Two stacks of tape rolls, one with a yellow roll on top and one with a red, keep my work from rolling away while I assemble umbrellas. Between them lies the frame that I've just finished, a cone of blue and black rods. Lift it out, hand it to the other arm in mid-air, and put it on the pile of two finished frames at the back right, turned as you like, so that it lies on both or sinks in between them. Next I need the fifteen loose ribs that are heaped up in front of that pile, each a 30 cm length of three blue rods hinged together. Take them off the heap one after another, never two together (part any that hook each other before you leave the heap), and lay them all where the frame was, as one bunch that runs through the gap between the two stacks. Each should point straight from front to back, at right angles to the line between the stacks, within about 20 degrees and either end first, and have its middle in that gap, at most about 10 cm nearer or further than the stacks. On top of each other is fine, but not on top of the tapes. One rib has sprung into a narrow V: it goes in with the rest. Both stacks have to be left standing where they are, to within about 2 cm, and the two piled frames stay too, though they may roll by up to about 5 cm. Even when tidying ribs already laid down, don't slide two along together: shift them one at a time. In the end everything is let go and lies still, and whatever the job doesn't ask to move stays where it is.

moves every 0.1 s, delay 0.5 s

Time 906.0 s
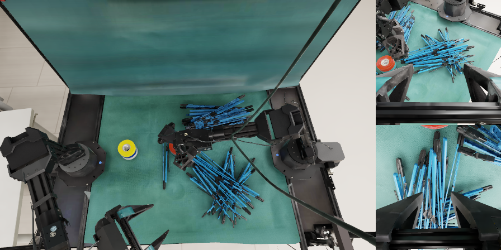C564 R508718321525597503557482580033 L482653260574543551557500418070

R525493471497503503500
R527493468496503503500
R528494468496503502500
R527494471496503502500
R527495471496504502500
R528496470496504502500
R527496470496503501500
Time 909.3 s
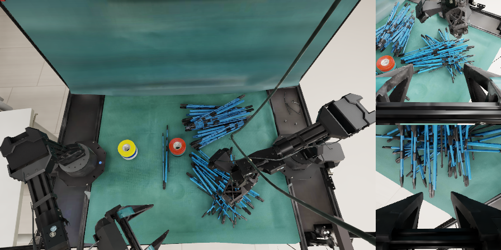C564 R547707283514598485572500570033 L482653260574543551557500418070

hold
R504501510497498504500
R508502518496496506500
R508500522495496508500
R504499517497498506500
R504499514497498505512
R505499513497498504512
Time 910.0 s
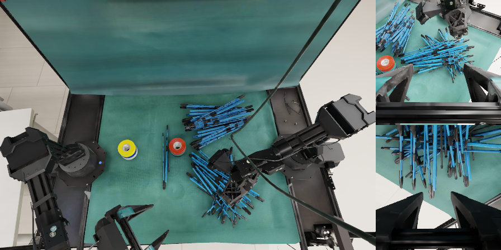C564 R548708283514598485571500571033 L482653260574543551557500418070

R504499513497498504506
R503499512497499504500
R503499510497499503500
R502498510497499503500
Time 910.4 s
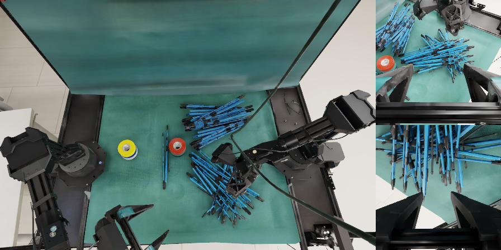C564 R550709289509598481567508574038 L482653260574543551557500418070

R502499510498499503500
R502499510498499503500
R501499507
R500499504
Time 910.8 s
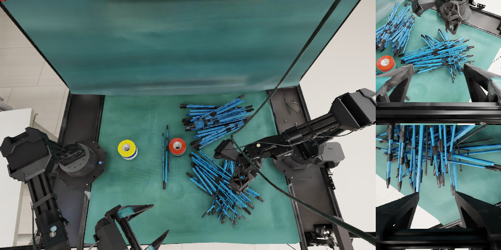C564 R552709293506597478565513575044 L482653260574543551557500418070

R499498502
R499498502
R499498502
R499499502
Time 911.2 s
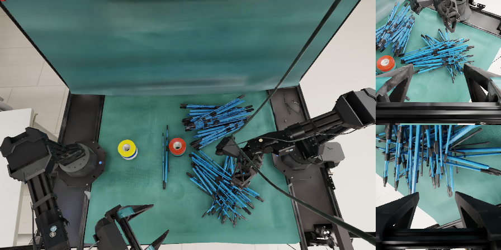C564 R552709295504597476563516576044 L482653260574543551557500418070

R499499502
hold
hold
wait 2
R495499490502502497490
